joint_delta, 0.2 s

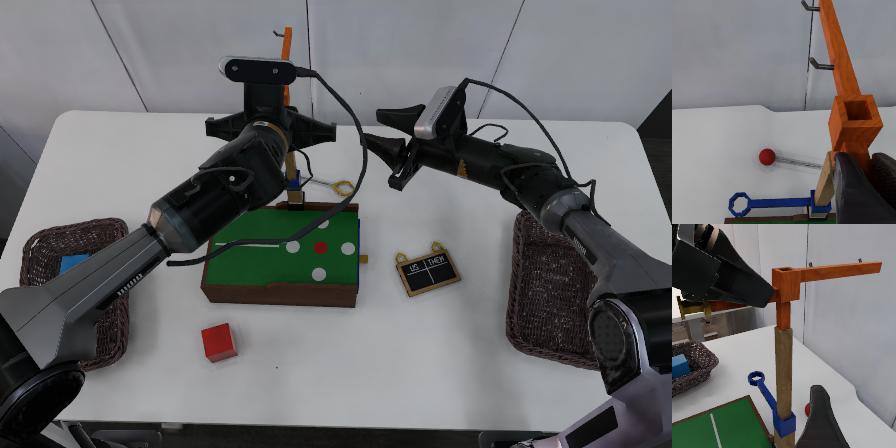R joints 7 100 -69 -80 -51 60, 437 -82 341, 50 85 -17, 86 -51 0, 45. L joints -44 101 -93 47 49 -60, 437 58 372, 83 -3 -56, -5 -100 -2, 13. Camera -20 -15 884, 48 -1 -88, -1 -100 1

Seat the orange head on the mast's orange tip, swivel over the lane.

R500500500500500500501 L501486518504486495487
